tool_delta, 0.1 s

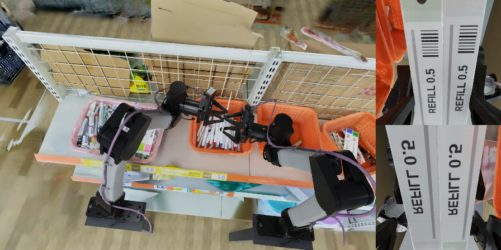R 146 702 377, -96 2 27, 1 100 -4, 81. L 138 703 412, 96 1 -28, 1 -100 3, 51. Camera 909, 2 88 47, 100 -2 0

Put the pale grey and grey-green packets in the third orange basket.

R501498501501501498501 L500500500500500500495
